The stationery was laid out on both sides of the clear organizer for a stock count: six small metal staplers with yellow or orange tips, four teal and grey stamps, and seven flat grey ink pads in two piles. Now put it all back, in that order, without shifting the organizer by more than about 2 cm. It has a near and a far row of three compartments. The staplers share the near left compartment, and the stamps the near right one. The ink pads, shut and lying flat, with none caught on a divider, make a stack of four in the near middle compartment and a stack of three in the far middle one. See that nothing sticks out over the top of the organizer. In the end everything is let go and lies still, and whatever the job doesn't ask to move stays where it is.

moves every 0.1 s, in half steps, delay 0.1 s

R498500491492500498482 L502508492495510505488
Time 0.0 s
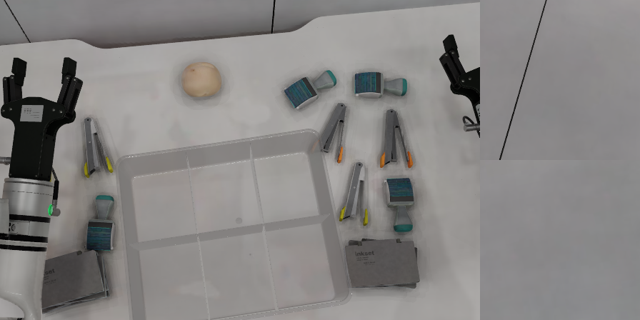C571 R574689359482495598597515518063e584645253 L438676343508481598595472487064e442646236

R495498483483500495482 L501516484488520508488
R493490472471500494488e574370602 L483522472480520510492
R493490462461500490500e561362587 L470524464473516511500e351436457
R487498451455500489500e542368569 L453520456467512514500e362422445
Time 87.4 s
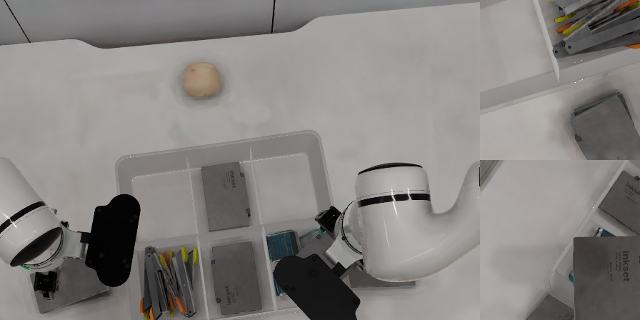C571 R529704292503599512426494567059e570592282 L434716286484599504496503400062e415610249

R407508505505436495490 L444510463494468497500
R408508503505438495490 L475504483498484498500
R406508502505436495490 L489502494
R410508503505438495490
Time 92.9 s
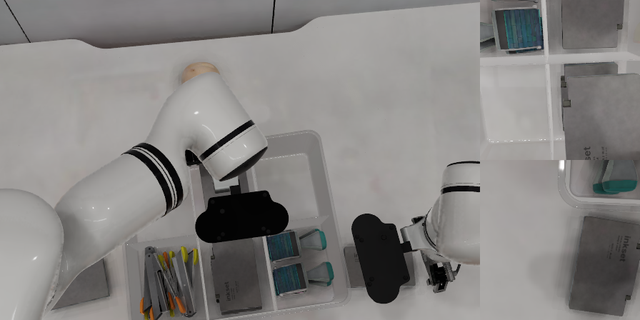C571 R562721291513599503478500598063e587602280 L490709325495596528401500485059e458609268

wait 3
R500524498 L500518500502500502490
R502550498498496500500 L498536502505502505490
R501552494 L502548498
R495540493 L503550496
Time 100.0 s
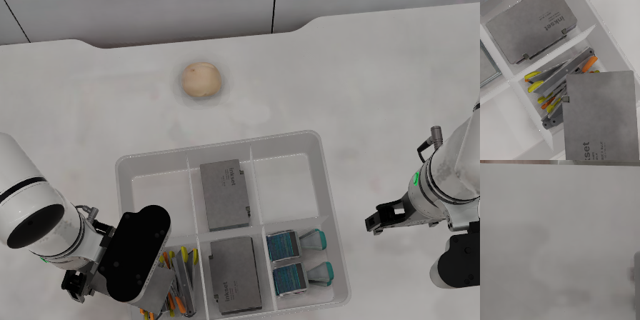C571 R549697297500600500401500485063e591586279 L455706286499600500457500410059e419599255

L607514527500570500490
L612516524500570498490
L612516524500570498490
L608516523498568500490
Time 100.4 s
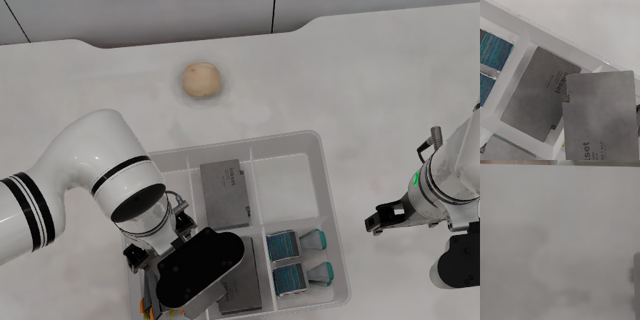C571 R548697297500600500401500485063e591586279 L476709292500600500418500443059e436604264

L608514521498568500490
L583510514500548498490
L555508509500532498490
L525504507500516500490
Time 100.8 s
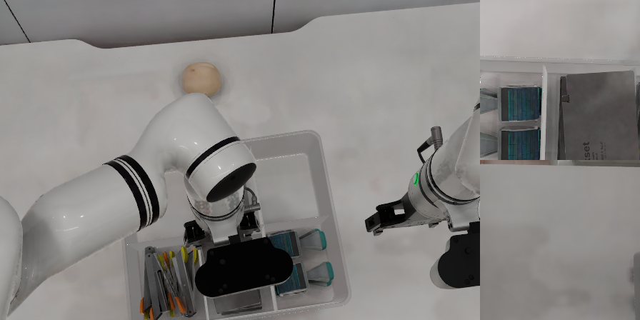C571 R548697297500600500401500485063e591586279 L493712296500600500402500480059e452608268

L512500502
L504498499
hold
hold
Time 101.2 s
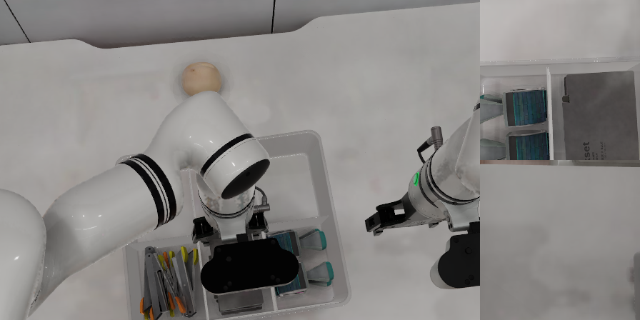C571 R549697297500600500401500485063e591586279 L495712297500600500401500484059e455609268

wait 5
L500524500502502500490
L500548498504504501490
L499546494
L501530496
L500514500500498500514
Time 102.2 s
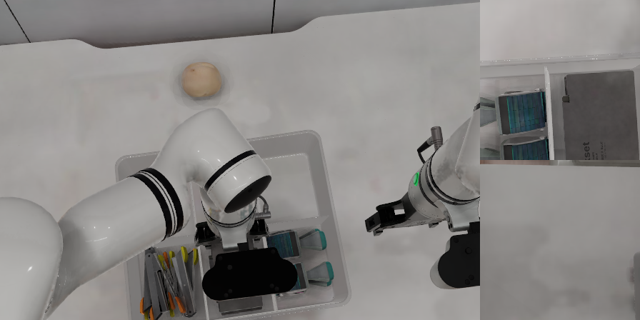C571 R549697297500600500401500485063e591586279 L495718297500600501401500486059e457612267

L498506500500498500505
L496502501
L494502501
L482480499
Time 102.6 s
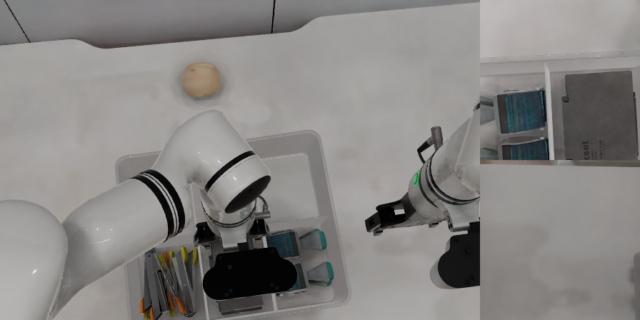C571 R549697297500600500401500485063e591586279 L495719297500600502401500486062e456612267

L473456495
L431452491
L395460484
L371464481500496502500
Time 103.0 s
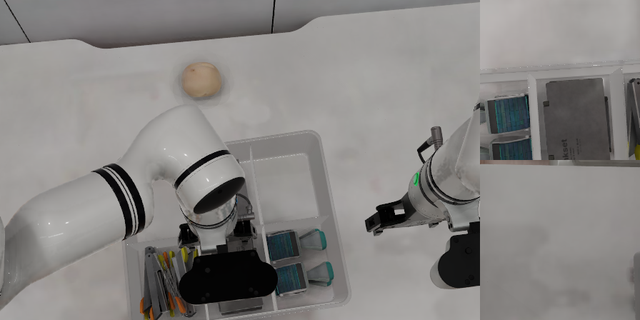C571 R549697297500600500401500485063e591586279 L487711294501600501401501487062e446607267

L373462484
L375462482
L376462480
L380464479
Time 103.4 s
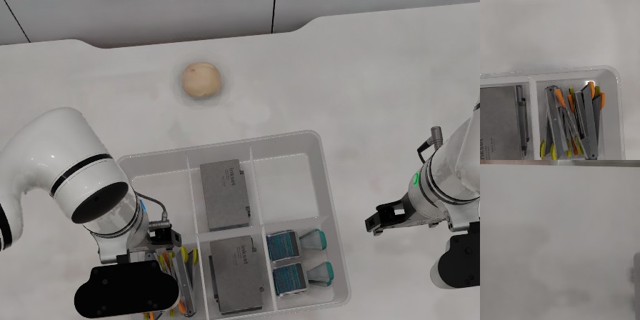C571 R549697297500600500401500485063e591586279 L464704290500600501401501487062e425599260

L382466477498496500500
L410476483
L435484487
L473492493
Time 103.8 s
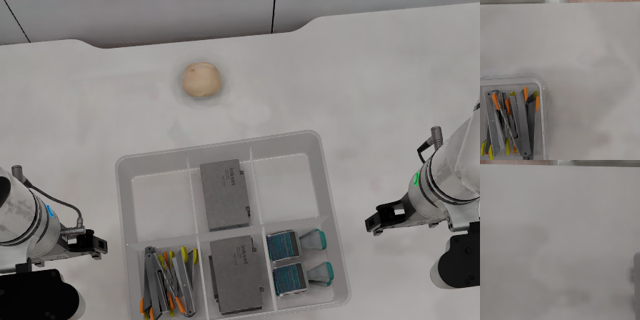C571 R549697297500600500401500485063e591586279 L444697287501600500401501486062e413592250

L489500496
hold
hold
hold
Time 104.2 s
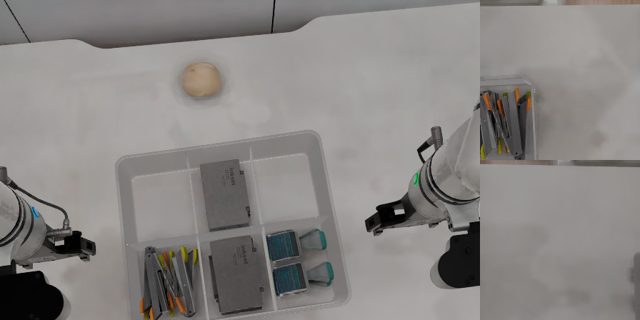C571 R549697297500600500401500485063e591586279 L442697286500600500401501486062e411591249

hold
hold
hold
hold
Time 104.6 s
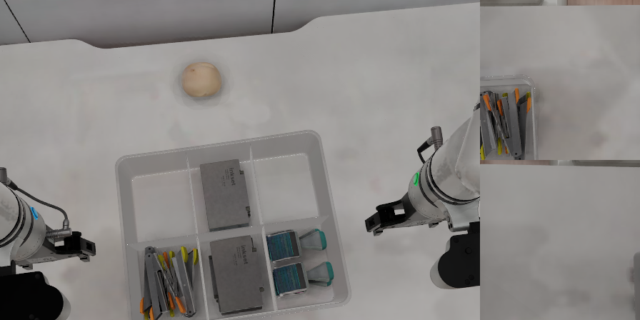C571 R549697297500600500401500485063e591586279 L442697286501600500401501486062e411591249

hold
hold
hold
hold
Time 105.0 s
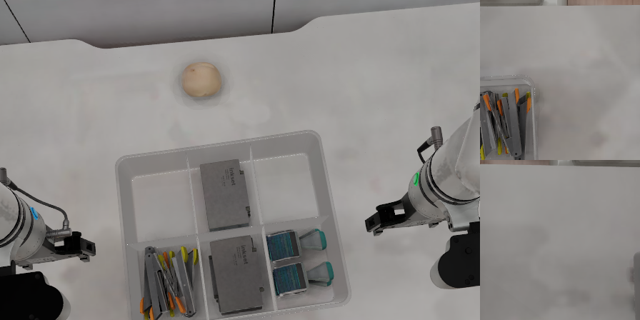C571 R549697297500600500401500485063e591586279 L442697286501600500401501485062e411591249

hold
hold
hold
hold
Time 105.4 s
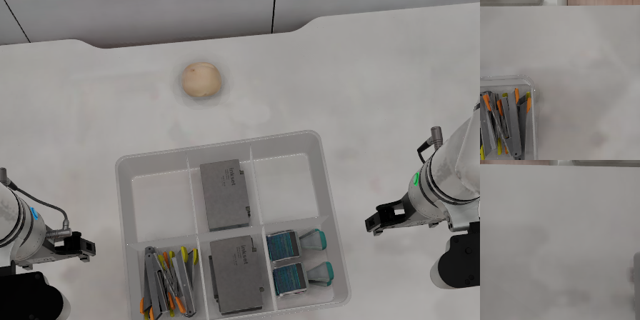C571 R549697297500600500401500485063e591586279 L442697286501600500401501485062e411591249

done
